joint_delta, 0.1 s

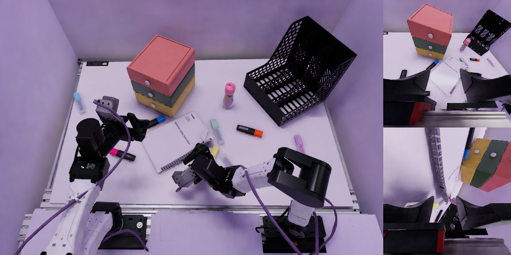R joints 65 101 37 27 26 -73, 259 12 50, 69 47 -55, 44 33 84, 61. L joints -3 42 32 -1 22 -12, 290 220 237, 89 -41 -19, -35 -89 28, 82. Camera -171 25 972, 50 2 -86, 1 -100 -1

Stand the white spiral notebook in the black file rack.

R506504514517501501499
